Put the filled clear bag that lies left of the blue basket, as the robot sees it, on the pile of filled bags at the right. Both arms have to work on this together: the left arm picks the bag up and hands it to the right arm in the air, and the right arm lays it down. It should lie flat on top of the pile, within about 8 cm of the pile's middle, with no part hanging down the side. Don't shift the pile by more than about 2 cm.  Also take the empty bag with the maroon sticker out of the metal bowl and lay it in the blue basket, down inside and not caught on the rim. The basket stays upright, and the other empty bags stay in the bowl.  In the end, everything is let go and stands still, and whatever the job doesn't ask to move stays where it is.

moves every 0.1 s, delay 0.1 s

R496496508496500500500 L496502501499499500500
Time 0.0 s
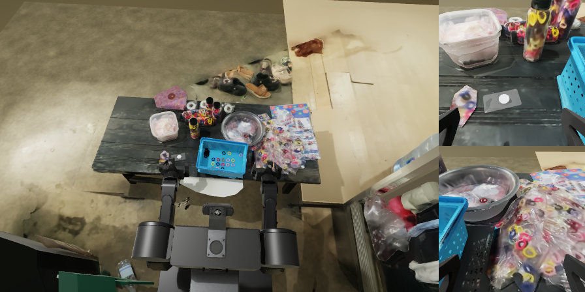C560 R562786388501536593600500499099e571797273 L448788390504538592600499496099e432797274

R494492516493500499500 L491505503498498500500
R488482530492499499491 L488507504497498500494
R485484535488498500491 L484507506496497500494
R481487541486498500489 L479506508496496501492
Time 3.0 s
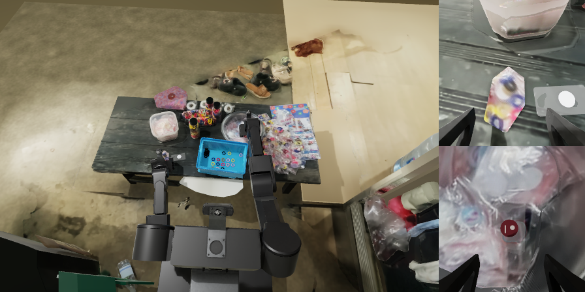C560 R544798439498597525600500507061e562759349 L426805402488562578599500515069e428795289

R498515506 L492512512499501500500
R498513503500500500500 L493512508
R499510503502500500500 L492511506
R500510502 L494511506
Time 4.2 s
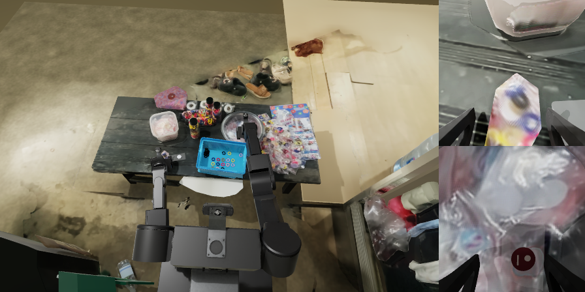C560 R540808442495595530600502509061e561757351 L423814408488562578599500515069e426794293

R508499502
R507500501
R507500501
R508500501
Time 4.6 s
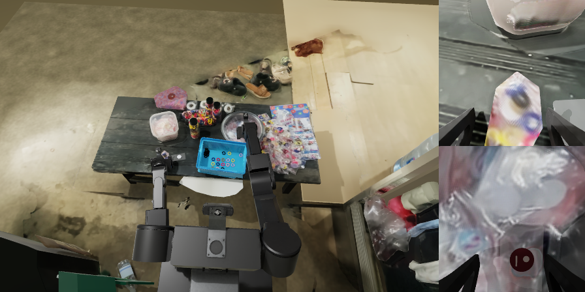C560 R540808442496595530600502509061e561757351 L423815408489562577599500515069e426794293

R506499501
R505499500
R505500500
R505500501
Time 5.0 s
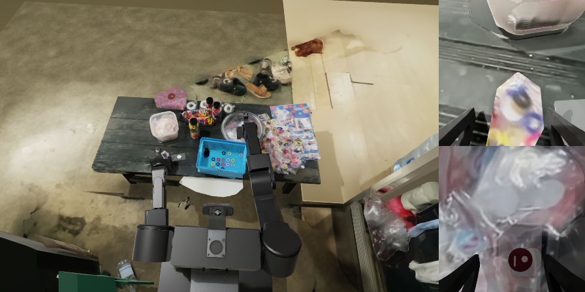C560 R541808442496595530600501508061e561757351 L422815408489562577599500515069e426794293

R504500500
hold
hold
hold
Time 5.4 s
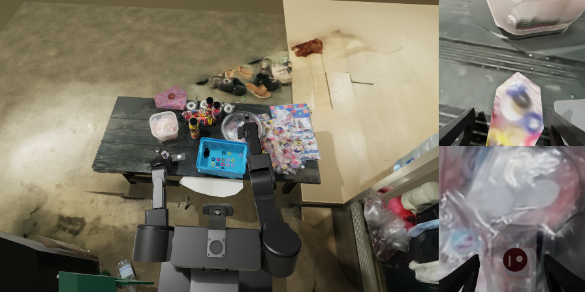C560 R542808443497595530600501508061e561756351 L422815408489562578599500515069e426794293

R501501500 L500502499
R503502500 L501505498
R503504500 L501508498
R502506500 L501511497
R500507499 L501512497
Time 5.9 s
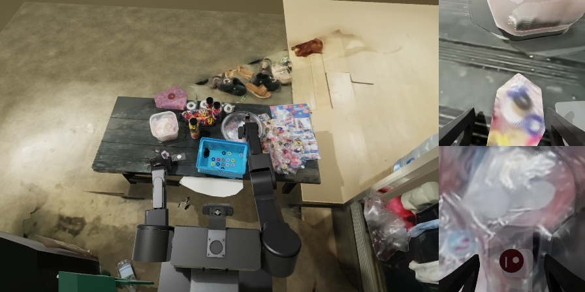C560 R543808443497595531600500508061e562756351 L422815409489561578599500515069e426794293

R500505499 L502510496
R499503499499500500495 L502508496499500499495
R499502499499500500495 L502508496499500499495
R499502498499500500495 L503507496498501499495
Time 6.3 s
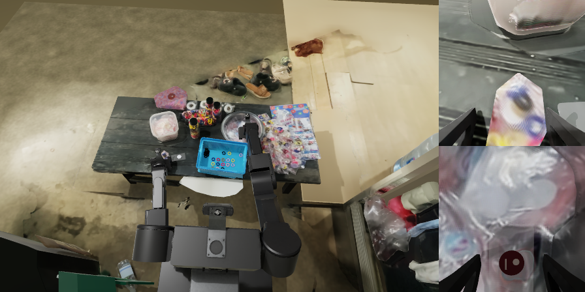C560 R543809443497595531600500507058e562756351 L422816409488560579599500515065e426794293

R499503498499500500495 L503507496498501500495
R498502499500499500495 L502507496499500500495
R499502499500500500495 L502505497499500500495
R499502499500500500495 L501505497498500500495
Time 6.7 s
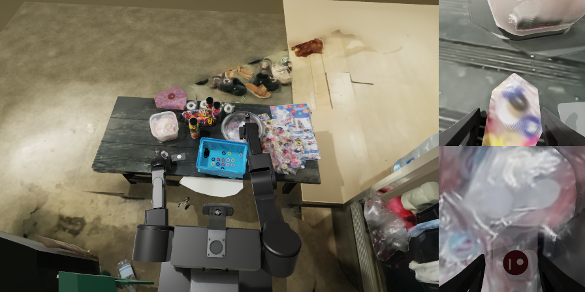C560 R543809443497595531600500508050e562756352 L422816409489560579599500514058e426794293

R499501499500500500495 L501505497499500500495
R499501499500500500495 L501504498499500500495
R498499501500499500495 L502504498499500500495
R499499501500500500495 L502504498499500500495
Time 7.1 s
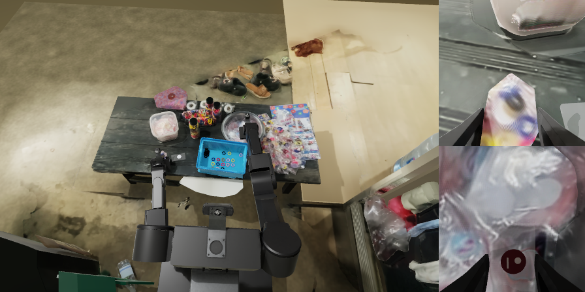C560 R543809443497595531600500508042e562756352 L421816409488560579599500515051e426794293

R499502499500500500495 L502504498499500500495
R499502499499500501495 L503504498499500499495
R499500500500500501495 L503504498499501499495
R499501499500500500495 L503504498499501499495
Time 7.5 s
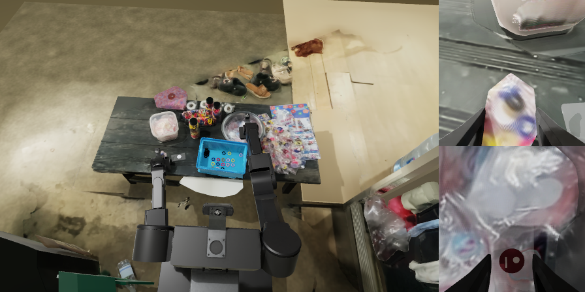C560 R543809443497595531600500508039e562756352 L421816409488560579599500515048e426794293

R499501499500500500508 L503504498499500500508
R499498501 L502504498
R500498501 L503504498
L503504498
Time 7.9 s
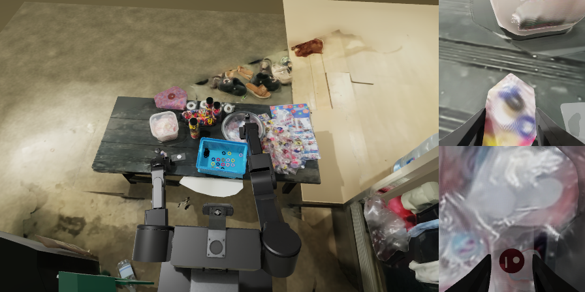C560 R543809443497595531600500508039e562756351 L421816409488560579599500515047e425794293

L503504498
L503504498
L503504498
L503504498
R500488500 L504499498499504499500
R500478500 L506494498499508499500
R498467502502495500500 L504486498500512500500
R499464500502491500500 L503478499501515502500
R501461498503488501500 L501470501503517503500
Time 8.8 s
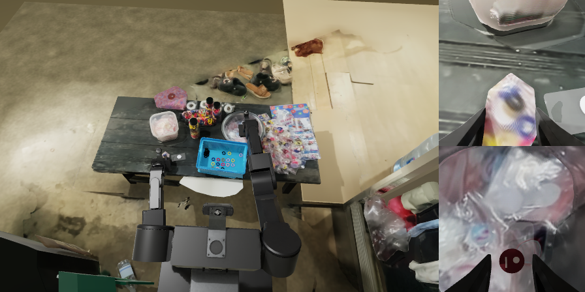C560 R541800442496596529599500513039e562756351 L425816407501563577600497501047e422793293

R501460496503486501500 L499464503504517502500
R498464492503485500500 L500461504504517503500
R493468488503484501500 L502460506505517503500
R487478482502484501500 L505459508505518502500
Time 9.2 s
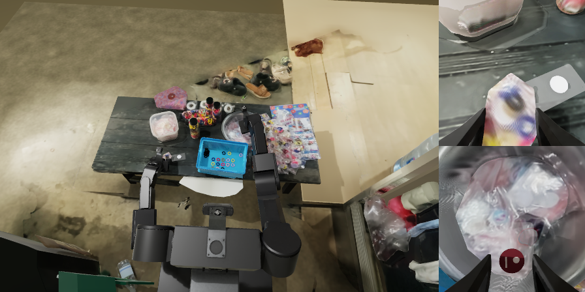C560 R538786439488595529594501535039e566757350 L429810404522565573597496475047e411788292

R485488477502484501500e513508492 L505457510506518502500
R480496472502484501500e529501493 L505459510506517502500
R484500470502484497500 L506464507504517502500
R485501469503483496500 L508467506503517502500
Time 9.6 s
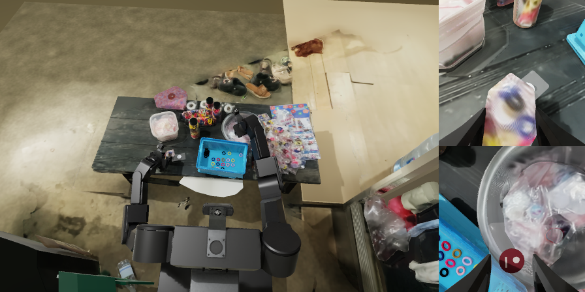C560 R529781430478594526583503556039e572758348 L434799404542563566586497449047e402782297

R476500467502482499500 L508467507504517502500
R474501466501482499500e517495498 L509467507504517502500
R477501467501482499500 L510469506504517502500
R479500468502483499500 L512470506504518501500
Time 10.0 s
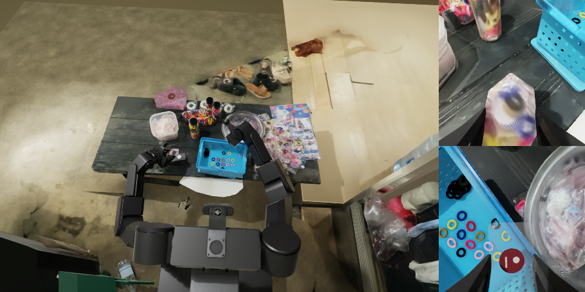C560 R518781417473594521566502575039e579757347 L441792403558562552569497427047e397775305

R475500467501483501500 L512471505503517501500
R478508469501482500500e509494501 L511472506503517502500
R483513474501483500500e510490503 L512471505503517501500
R496524485501483498500 L511472506503517501500
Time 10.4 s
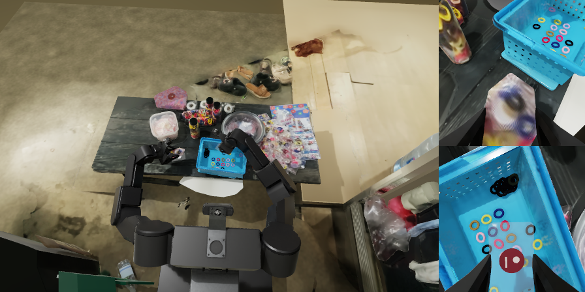C560 R507783404467593515545502589039e581756347 L449784401571561535546497411047e394768314

R500527494501484499500 L511472505503517502500
R505533501499489499500 L511473505503516502500
R507536503498491498500e502487507 L512473504503516501500
R508537504498497498500e501490506 L509476504502514501500
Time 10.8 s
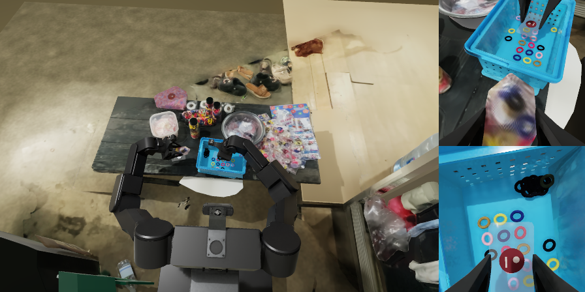C560 R504794400463592509522500597039e582755347 L456777400578561515520498402047e394759326

R511535506499501497500 L507479505502512502500
R511531504499502498500 L504481505502509502500
R508529501499502498500 L502483505503507501500
R505521498 L500486504503503500500
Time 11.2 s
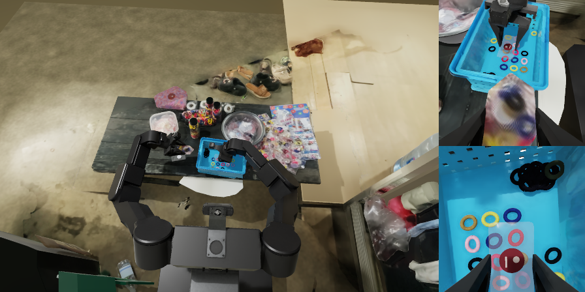C560 R505804403464593509521498598039e581753349 L460773399579561501503498400047e395751334

R504512497 L498489505e495488504
R501504499 L499489504e495490502
R501502500 L495489504503500502500
R501502500 L496486505503499501500
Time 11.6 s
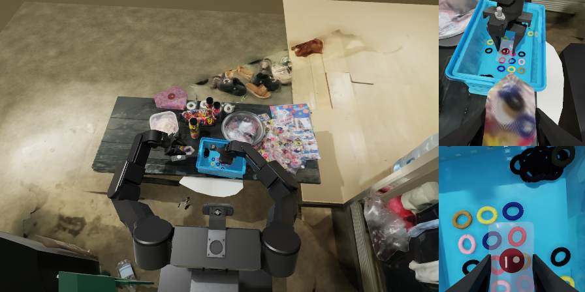C560 R506807402465593509521499598039e581754348 L461773399579561499501498400047e395749335

R501502500 L496487505503499500500
R501502500 L497490503
R501502500 L499494501
L500497500
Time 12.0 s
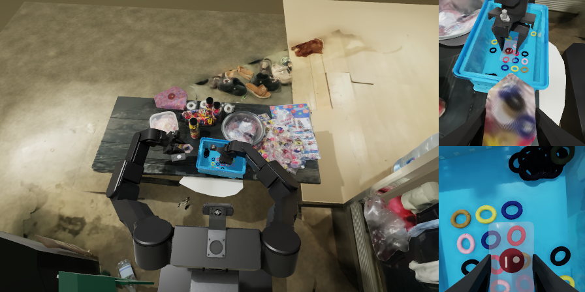C560 R507808402465593509522499598039e581754348 L460771400579562501502499400047e394748336

L500497500
L500498500
hold
hold
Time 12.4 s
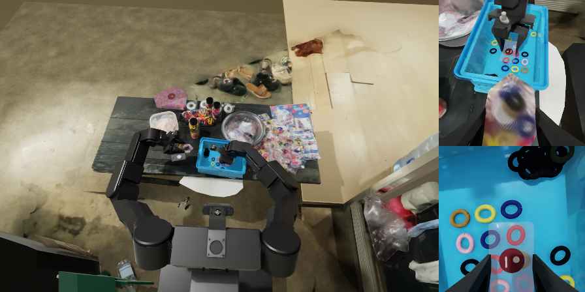C560 R507808402465593509522499598039e581754348 L460770400579562501502499400047e394748336

hold
hold
R499500500499500500523
R499500500500500500523
R498500500500500500513
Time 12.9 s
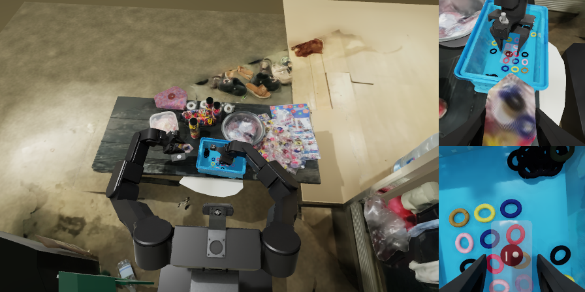C560 R507808402465593508522500598054e581754348 L460770400579562501502500400047e394748336

R498499499
R498499499
R498499499
R498487499500498503500
R498475499500496506500
R496459503502495509500
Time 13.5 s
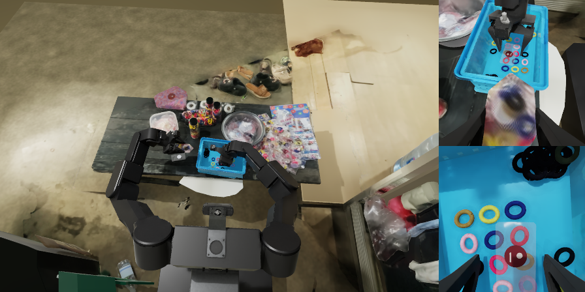C560 R506807400463593506520502598060e581754348 L460770400579562501502500400047e394748336

R497448506503495511500
R491440510504494513500
R483441509504493514500
R470450506503493513508
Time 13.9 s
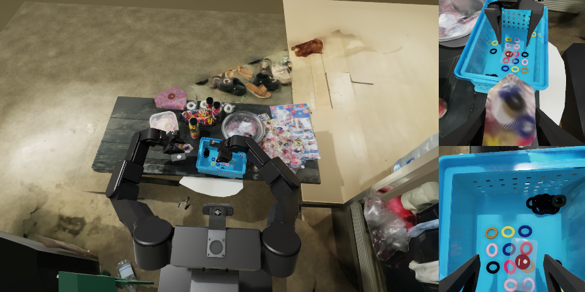C560 R500790400448585501509504600060e582750350 L460770400579562501502500400047e394748336

R459456504503493513508
R454462502502494513509
R462469504501495511505 Le498494502
R475476506500497508500 Le497494502
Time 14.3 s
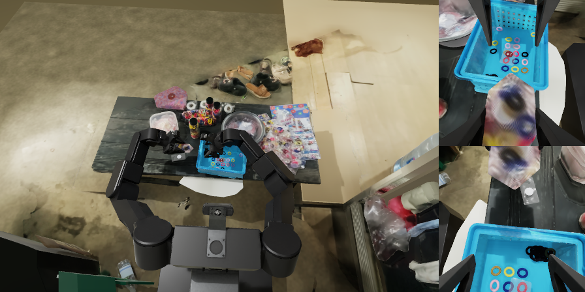C560 R484775399434575497497501600071e575746354 L460770400579561501502500400047e394747336

R481480507500499506500 L498502500
R491486506501500504500
R499492506 L503500500
R503495507 L503500500
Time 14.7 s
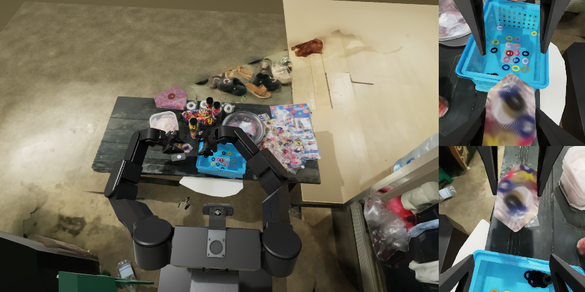C560 R476770400429570495494501600072e569745356 L459770400579562502502500400047e393746335

R503495506
R503495506
R503495505
R502498503
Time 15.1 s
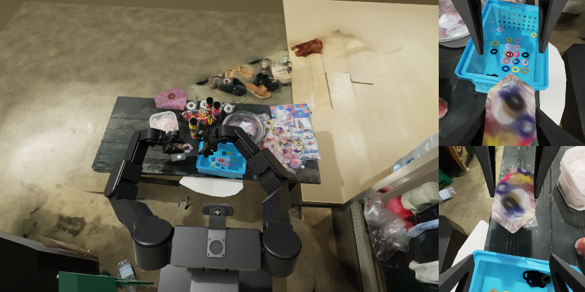C560 R477769400428569496494501600072e569744356 L459770400579561502502500400047e393746336

R502500502
R502501501
hold
R490503499
R481506498
R480505496
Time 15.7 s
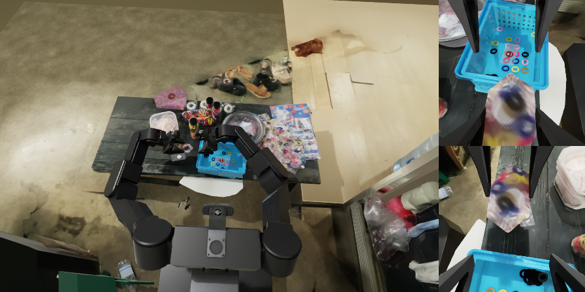C560 R476770402429570497496499600072e569744357 L459770400579561502502500400047e393746336

R480504493
R485505496
R486505496
R485504495
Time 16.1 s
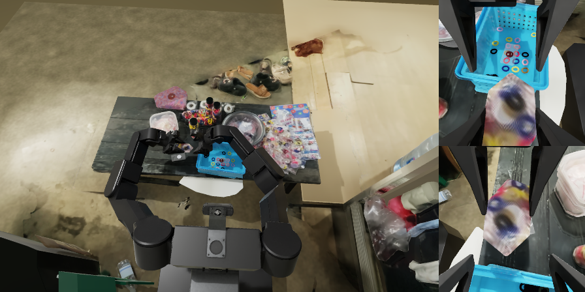C560 R470770401428569497496499600072e564744357 L459770400579561502502500400047e393746336

R487504495
R488504495
R489504496
R488504495
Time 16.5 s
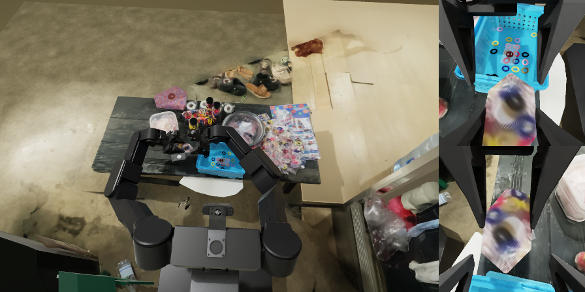C560 R467771401428569497496500600072e561744358 L459770400579561502502500400047e393746336

R490503495
R493502495499499499495
R495502496499500499495
R495501496500499500495
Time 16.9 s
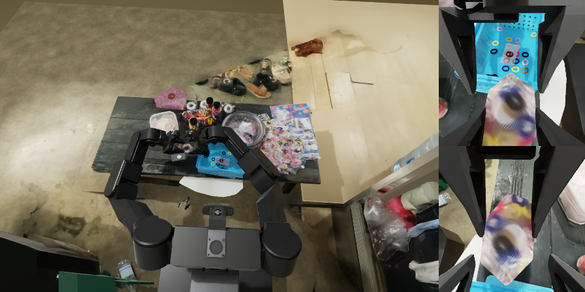C560 R465771401428569497496500600068e560744358 L459770400579561502502500400047e393746336

R495501495500498500495
R495501496500499500495
R495501496500499500495
R496501496500499500495
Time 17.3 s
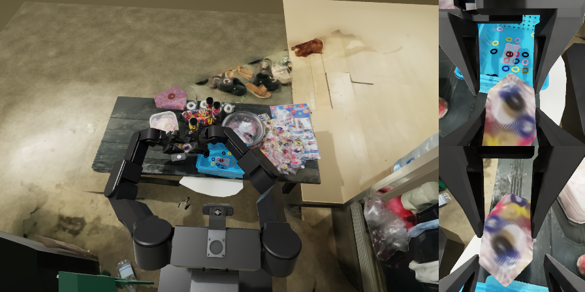C560 R465771401428569497496500600060e559744358 L459770400579561502502500400047e393746336

R498500497500499500495
R499500498500499500495
R499500499500500500495
R499500500500500500495
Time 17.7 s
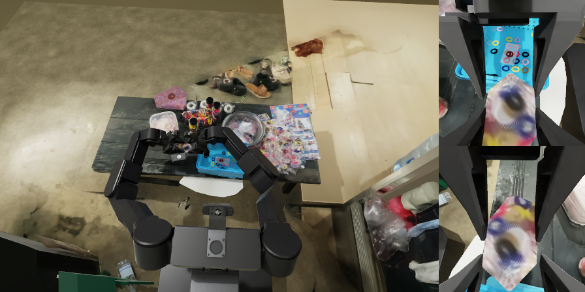C560 R464772400428570497495500600052e559744358 L459770400579561502502500400047e393746336

R500500500500500500495
R500499500500500500495
R500500500500500500495
R500500500500500500495
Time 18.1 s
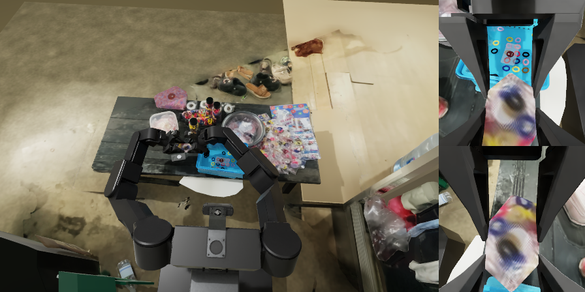C560 R464772400428570496495500600047e559744358 L459770400579561502503500400047e393746336

R500500500500500500495
R500500500500500500495
R500500500500500500495
R500500500500500500508
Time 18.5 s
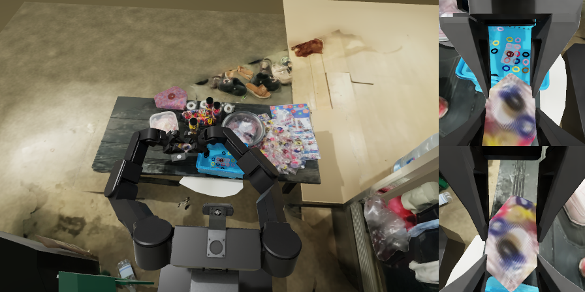C560 R464772400428570496495500600044e559744358 L459770400579561502503500400047e393746336

hold
hold
hold
hold
L500500500500500500528
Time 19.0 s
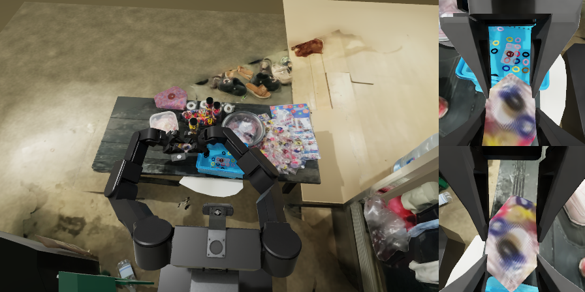C560 R464772400428570496495500600044e559744358 L459770400579561502503500400047e393746336

L500500500500500500528
L500500501500500500517
hold
hold
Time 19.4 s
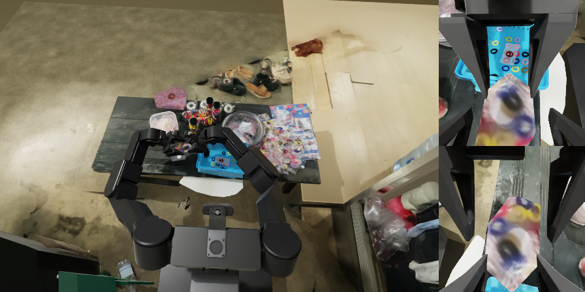C560 R464772400428570497496500600044e559744358 L459770400579562502502500400074e393746336

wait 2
R513500502500503500500 L494499500500498500500
R525500503500506500500 L488498500500497500500
R544499505500508501500 L481498499500495500500
R558504509500511501500 L475499498499494501500
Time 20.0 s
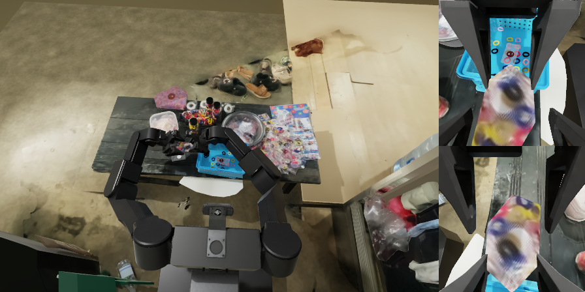C560 R468770401429570500500499600044e563745357 L458769400579562503504500400074e392746335

R563504513500513501500 L473498497500493500500
R562501513500512501500 L473501496499493500500
R561500513500512501500 L475503495499493501500
R563502515501513500500 L477501496499494501500
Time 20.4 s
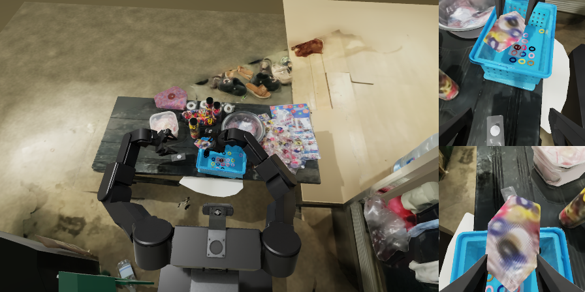C560 R490772405429570512516500599044e581750350 L449767401578562510512500401074e387744331

R564503515500513500500 L482500496500496500500
R565504515500513500500e537507476 L484502497500496500500
R564502515500514501500e534506476 L490503497499497500500
R564503515500514501500 L493505496e494496494
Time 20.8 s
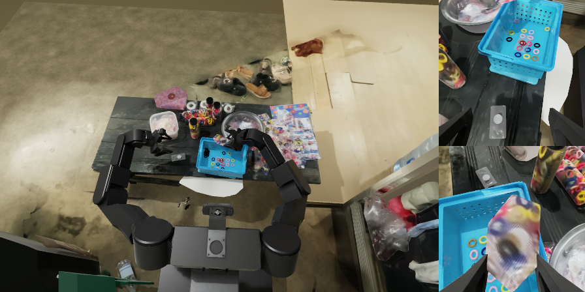C560 R514773411432570524533500594044e595751342 L444766401578562514518501402074e384743327

R566505515500514499500 L496504496e495495496
R567504516500514499500 L495506497
R567505516500514499500 L497503498
R570508517499515499500 L498502498
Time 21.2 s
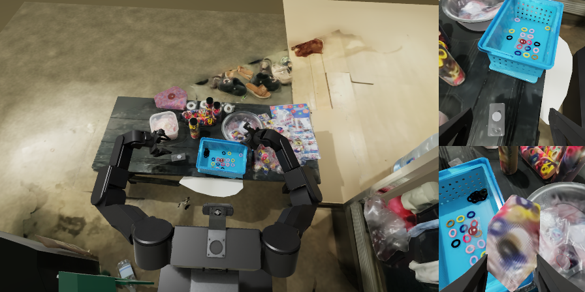C560 R536773416436569535548500588044e606751335 L443767400578561514518500402074e383742326

R571509517499516499500 L498501499
R572509517499516499500 L498501499
R571508515499515499500 L498501500
R572508515498515498500
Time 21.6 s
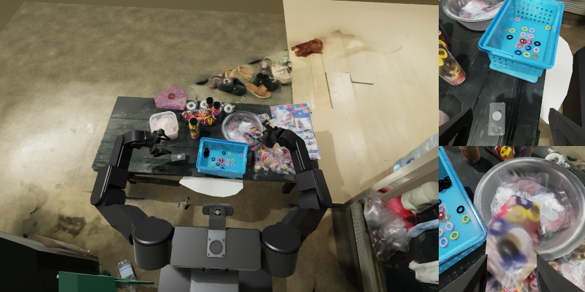C560 R559774422443568546563500577044e613748329 L443767400577562515519500402074e383742326

R573507516498516499500e512494490
R573505517499516499500e510494493
R561515520500517501500
R552528523499519499500
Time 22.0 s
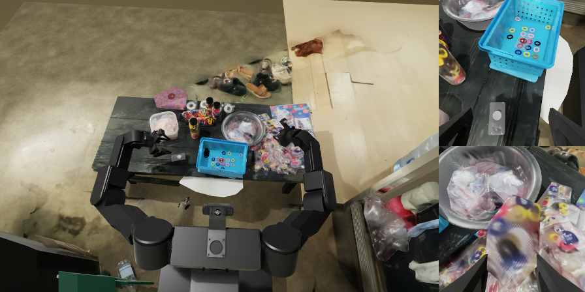C560 R582778428453569555576500565044e616747327 L442767400577562515519500402074e383742326

R527536519498516500500 Le497495499
R503538517498511501500 Le497495499
R489535511498504501500 L498502499
R493533505498502501500 L501496501
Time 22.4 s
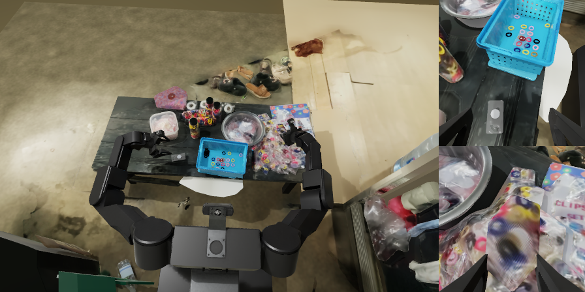C560 R591789436464569564587499549044e614748329 L442768400577562514519499402074e382741326

R505527501498503500500 L502496501
R508524499498502499500 L502497501
R503516499 L501497501
R501509498
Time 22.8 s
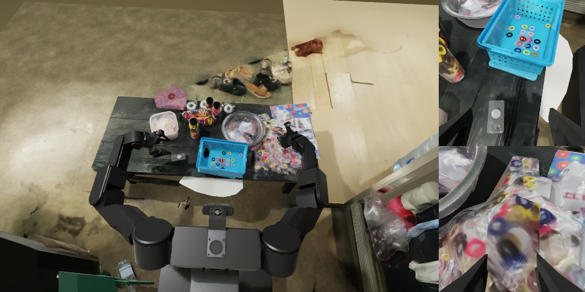C560 R591798437466569564588500548044e610749331 L442768400577562515519499402074e382741326

hold
R502501500
R502501500
R502501500
R502501500
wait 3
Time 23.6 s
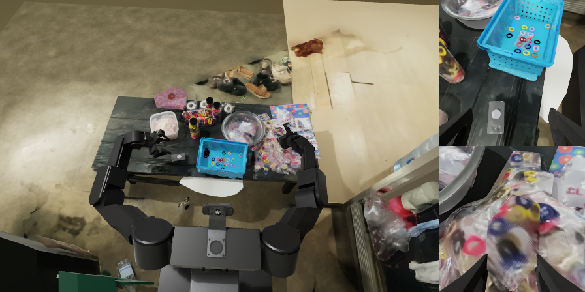C560 R591800437466570563588500547044e610749332 L442768400577562514519499402074e382741326

hold
R500499500500500500523
R500499500500500500523
R500499500500500500513
hold
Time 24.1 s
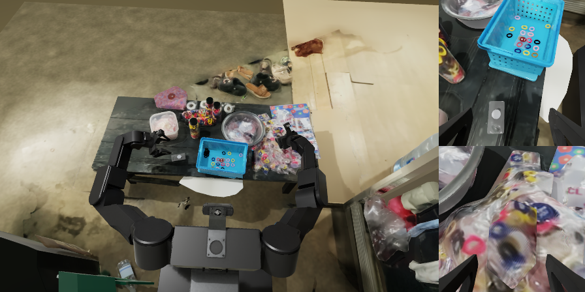C560 R591800437466570563588500547065e610749332 L442768400577562514519500402074e382741326

hold
hold
R500490500
R500480499
R502467496
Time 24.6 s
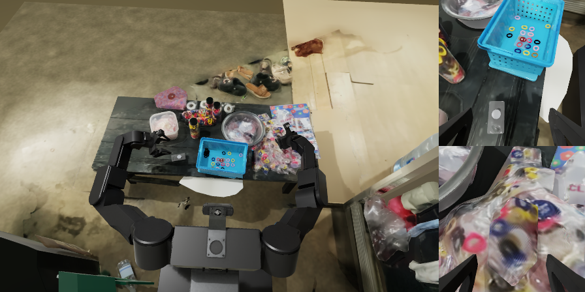C560 R590799436466571561588501548066e610749331 L442768400577562514519500402074e382741326

R509460492
R518459485503501500500
R517463478
R514470477
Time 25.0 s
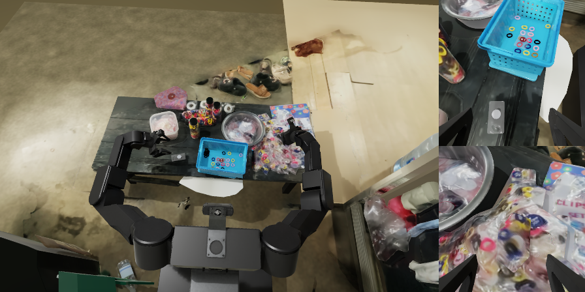C560 R592784433465570563588501547066e615748327 L442768400577562515519500402074e382741326

R511471481
R507482489
R504494494
R503502496
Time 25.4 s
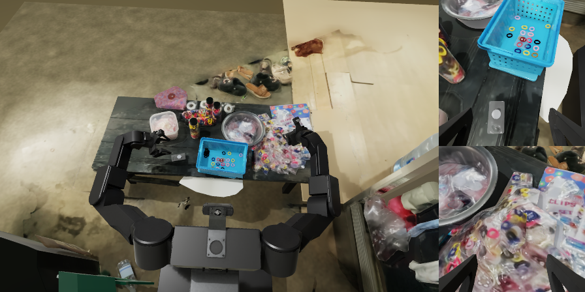C560 R595775428465569563588500548066e620747321 L442768400577562515519500402074e382741326

R503503496
R503502497
R504501497
R504499498
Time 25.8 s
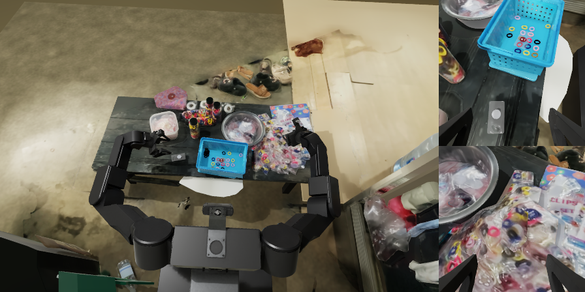C560 R595776427465569563588500548066e620747321 L442768400577562515519500402074e382741326

R502498499
hold
hold
hold
